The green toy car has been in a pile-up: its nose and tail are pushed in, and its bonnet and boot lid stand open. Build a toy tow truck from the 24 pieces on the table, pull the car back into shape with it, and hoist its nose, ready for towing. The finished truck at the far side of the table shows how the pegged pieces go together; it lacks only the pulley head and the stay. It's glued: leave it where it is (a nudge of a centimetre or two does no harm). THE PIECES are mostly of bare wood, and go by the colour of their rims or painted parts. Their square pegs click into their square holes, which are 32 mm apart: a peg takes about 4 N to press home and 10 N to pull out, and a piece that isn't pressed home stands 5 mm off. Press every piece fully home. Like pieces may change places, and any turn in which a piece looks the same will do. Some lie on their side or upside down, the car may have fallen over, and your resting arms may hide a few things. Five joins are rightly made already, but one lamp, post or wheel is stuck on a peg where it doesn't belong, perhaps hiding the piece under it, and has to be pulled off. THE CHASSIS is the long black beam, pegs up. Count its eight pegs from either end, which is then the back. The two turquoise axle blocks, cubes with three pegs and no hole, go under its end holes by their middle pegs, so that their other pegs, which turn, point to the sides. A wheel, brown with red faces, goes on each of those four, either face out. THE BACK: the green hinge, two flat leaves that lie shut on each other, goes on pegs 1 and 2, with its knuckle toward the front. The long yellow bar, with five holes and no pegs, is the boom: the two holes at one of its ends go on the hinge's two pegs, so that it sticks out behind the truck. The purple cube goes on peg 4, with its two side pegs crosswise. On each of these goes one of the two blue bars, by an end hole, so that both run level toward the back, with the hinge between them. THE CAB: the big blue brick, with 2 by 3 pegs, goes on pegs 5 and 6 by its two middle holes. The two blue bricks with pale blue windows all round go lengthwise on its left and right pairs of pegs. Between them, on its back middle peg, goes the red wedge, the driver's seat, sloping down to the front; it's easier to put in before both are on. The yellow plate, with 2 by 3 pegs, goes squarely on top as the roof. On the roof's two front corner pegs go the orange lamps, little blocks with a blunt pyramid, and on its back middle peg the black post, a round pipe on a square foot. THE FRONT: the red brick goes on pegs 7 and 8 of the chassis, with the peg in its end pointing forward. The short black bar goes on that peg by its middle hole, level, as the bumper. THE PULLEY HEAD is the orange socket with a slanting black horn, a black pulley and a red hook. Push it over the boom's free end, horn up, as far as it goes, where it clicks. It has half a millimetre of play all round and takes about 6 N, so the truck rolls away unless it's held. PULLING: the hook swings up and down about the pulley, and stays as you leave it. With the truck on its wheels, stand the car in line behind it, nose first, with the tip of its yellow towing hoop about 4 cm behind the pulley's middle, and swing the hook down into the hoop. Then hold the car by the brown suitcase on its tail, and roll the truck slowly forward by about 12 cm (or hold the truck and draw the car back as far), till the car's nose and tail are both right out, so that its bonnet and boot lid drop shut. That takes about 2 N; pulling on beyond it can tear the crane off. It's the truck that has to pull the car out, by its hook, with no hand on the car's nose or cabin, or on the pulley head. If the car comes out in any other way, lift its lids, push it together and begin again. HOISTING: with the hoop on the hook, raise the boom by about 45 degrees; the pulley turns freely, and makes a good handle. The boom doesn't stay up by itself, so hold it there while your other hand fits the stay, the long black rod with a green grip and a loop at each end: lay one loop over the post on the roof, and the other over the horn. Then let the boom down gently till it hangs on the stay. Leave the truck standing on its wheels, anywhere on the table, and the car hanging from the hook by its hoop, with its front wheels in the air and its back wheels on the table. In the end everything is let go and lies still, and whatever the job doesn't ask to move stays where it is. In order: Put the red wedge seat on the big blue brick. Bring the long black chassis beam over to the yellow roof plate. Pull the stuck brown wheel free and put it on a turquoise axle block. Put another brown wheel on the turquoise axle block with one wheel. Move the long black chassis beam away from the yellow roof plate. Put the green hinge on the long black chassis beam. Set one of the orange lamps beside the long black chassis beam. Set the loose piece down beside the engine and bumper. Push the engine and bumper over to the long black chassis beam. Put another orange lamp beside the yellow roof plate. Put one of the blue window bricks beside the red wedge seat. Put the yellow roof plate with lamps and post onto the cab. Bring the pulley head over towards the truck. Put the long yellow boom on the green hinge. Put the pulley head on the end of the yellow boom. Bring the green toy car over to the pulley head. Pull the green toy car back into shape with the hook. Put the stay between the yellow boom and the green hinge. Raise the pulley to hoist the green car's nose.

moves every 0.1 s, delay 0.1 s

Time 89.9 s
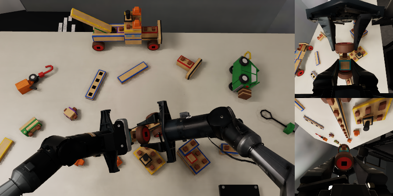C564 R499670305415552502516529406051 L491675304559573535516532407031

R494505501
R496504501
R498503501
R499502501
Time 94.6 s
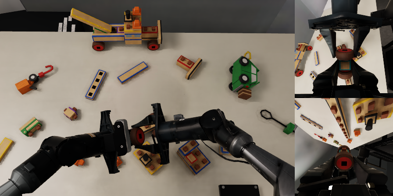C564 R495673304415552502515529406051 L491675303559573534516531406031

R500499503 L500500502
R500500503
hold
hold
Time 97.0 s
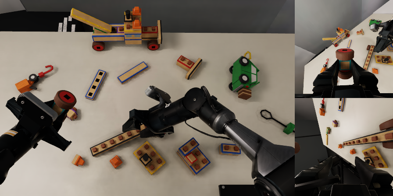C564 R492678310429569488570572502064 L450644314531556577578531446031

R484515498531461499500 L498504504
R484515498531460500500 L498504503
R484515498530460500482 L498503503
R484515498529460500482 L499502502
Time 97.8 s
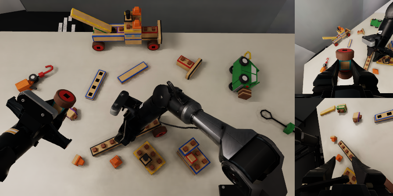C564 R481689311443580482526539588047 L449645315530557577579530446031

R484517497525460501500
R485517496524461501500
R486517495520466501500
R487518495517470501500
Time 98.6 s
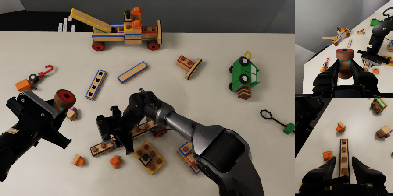C564 R474704309455587480464503593047 L449645315530557577579530446031

R495499498
R496497498
R496497498
R496497498
R496497498
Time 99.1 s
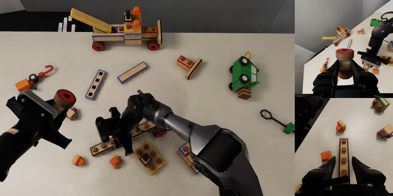C564 R473705308455587480463502593047 L449645315530557577579530446031

R497498499
R498498499
R499498500
hold
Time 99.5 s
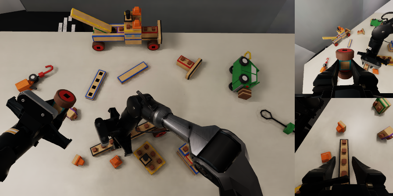C564 R473705308455587480463502593047 L449645315530557577579530446031

R495506499
R490513498500499501500
R488518496
R489521495
R492516496
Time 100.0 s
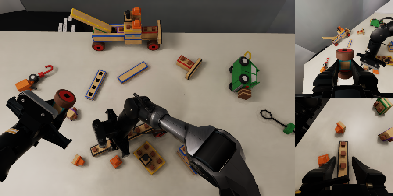C564 R470708307454587480462501592047 L449645315530557577579530446031

R495511498
R498506500
R500504500
R500503500
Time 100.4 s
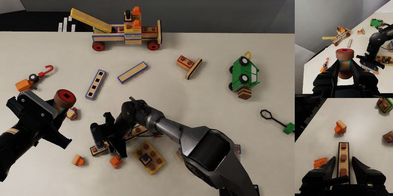C564 R468711307454587480462501592047 L449645315530557577579530446031

R500503500
R501503499
R501503499
R501503499
R501503499
R501502499500500500472
R501501500500500500472
R501501499500500500485
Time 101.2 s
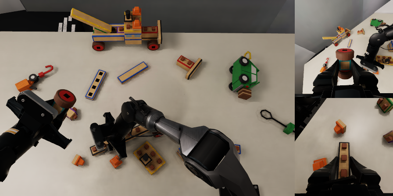C564 R468712307454587480462501592032 L449645315530557577579530446031

R501501499500500500488
R501501500500500500488
R501501500500500500488
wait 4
R502486499498503500490
R503472499496506500490
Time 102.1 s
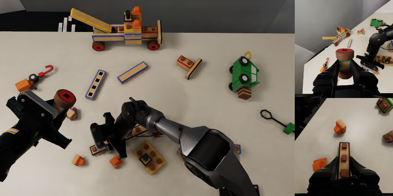C564 R468712307454586481462500592031 L449645315530557577579530446031

R507461499489517500490
R510452501483527501490
R514451501477535502490
R515451500473539502490
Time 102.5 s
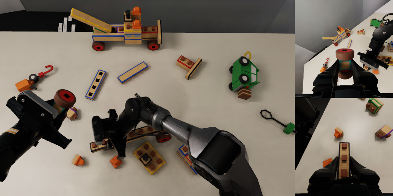C564 R470702306450584480480511597031 L449645315530557577579530446031

R516453498471540503490
R516454496470540503490
R516455495469539504490
R516456495468538504490
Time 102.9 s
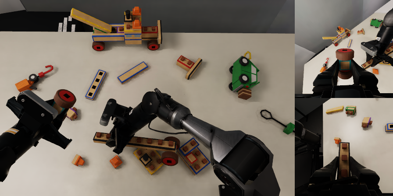C564 R475689306440577481523540589031 L449645315530557577579530446031

R516457495467537505490
R516458495466537505490
R516459494465536506490 L507508496495501494490
R517460493464535507490 L515515492490502489490
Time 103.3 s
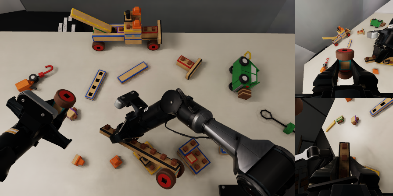C564 R481677305429569484553566553031 L449645315531557577579530446031

R517461493463533508490 L527523485483503480490
R517461492462533509490 L536527478477504474490
R517462491462531509490 L543524473472505467490
R517463491461530510490 L547519470470505464490
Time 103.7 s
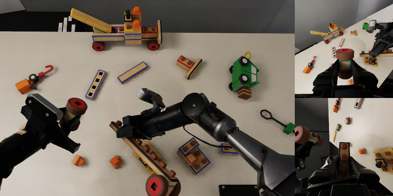C564 R487667304419558490559581500031 L457652311545561565581503441031

R517464491460529511490 L547508470471505461490
R518465491460529512490 L547499471472505460490
R517466490461527513490 L542488474475505460490
R516468490462525514490 L538481477477505461490
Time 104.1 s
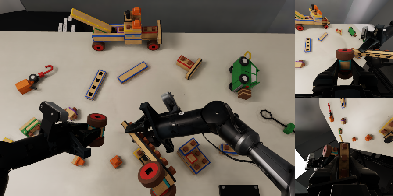C564 R493658301412547497542575449031 L471656303571554544570453445031

R514471492466521513490 L531477483481504465490
R513475494469518512490 L527475487484504468490
R511479495475514511490 L526483493490503478490
R508481495480510509490 L527490497494503486490
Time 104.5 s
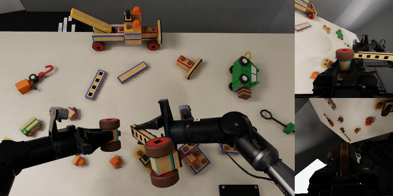C564 R498652299407537505517554417031 L481652299588534534546422458031

R504485496488506507490 L519494498498502493490
R502488496494502505490 L509496500500501496490
R501490497497500503490 L503496500
R500491498 L502495498
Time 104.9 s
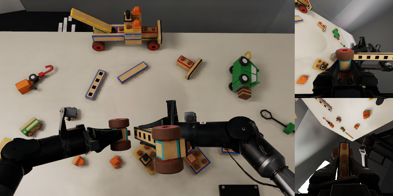C564 R500650299406533508507543410031 L486652300590529532540417462031

R499490497 L502495497
R499490497 L502495497
R499491498 L502496497
R500493499 L502497497
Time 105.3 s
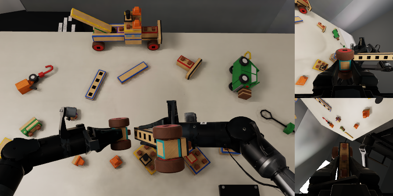C564 R500649298406532508507542410031 L486651300590528532540417462031

R500495500 L502498497
R500497500 L501499498
hold
hold
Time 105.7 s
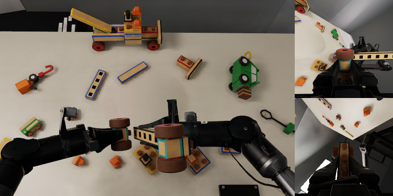C564 R500648298405531507507542410031 L486650299591527531538416461031

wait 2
L502501500499500500490
L504502501498501500490
L506502501497501500490
L506502502497501500490
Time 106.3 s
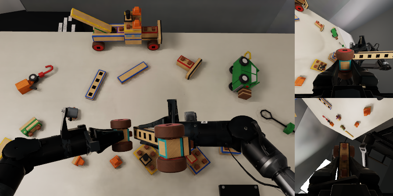C564 R500648298405531507507542410031 L487651299592527529537416461031

L504500503
L501498504
L500497504
L500497504
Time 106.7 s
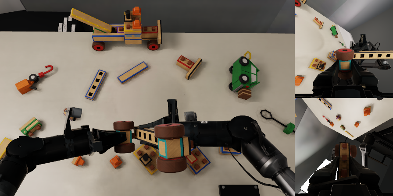C564 R500648298405531507507542410031 L489652298592528527537415462031

L500497504
L500497505
L500498504
L500499503
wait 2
